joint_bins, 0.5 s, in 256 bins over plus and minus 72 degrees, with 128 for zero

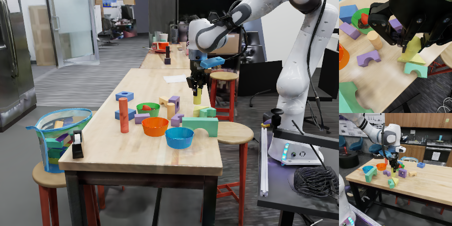R joints -15 -16 -3 -144 -1 128 13, 408 -134 123, -3 1 -100, -52 -85 1, 32. Camera 202 1276 569, 22 -91 -36, -97 -24 0

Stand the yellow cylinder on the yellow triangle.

127 130 127 126 128 131 126 0
